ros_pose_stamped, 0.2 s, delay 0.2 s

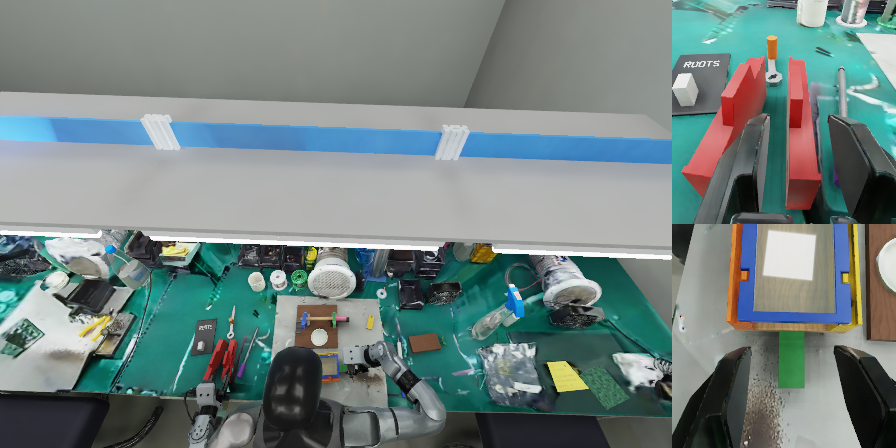R 185 -109 78, -8 63 -77, 99 13 0, 45. L 129 306 74, 96 6 -26, 7 -100 1, 33. Camera -48 -66 1090, 64 3 -76, 7 -100 2
right_pose: {position: {x: 0.1847, y: -0.1093, z: 0.0778}, orientation: {x: -0.619, y: -0.710, z: -0.222, w: 0.253}}
right_gripper: {position: 0.0447}
left_pose: {position: {x: 0.1289, y: 0.3056, z: 0.0736}, orientation: {x: -0.792, y: -0.031, z: -0.609, w: 0.015}}
left_gripper: {position: 0.0330}

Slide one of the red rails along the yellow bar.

right_pose: {position: {x: 0.1885, y: -0.1269, z: 0.0500}, orientation: {x: -0.638, y: -0.726, z: -0.170, w: 0.194}}
right_gripper: {position: 0.0441}
left_pose: {position: {x: 0.1289, y: 0.3057, z: 0.0736}, orientation: {x: -0.792, y: -0.031, z: -0.609, w: 0.015}}
left_gripper: {position: 0.0337}
